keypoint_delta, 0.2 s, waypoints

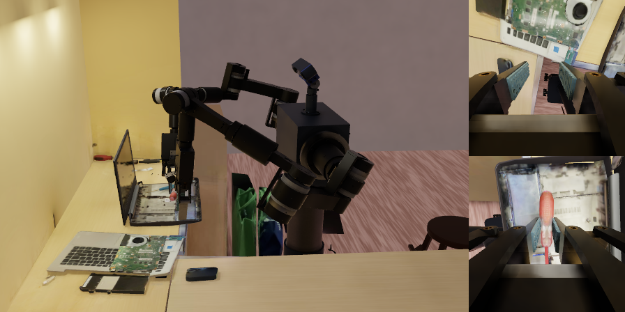R -219 763 1730, -1 94 -34, -100 -1 2, 19. L -158 683 1392, -9 100 -1, -22 -1 97, 47. Base. Camera 832, 0 34 94, 100 0 0

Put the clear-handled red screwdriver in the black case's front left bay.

R525505462490498502527499497 L500500500499500504501500495 B500500500
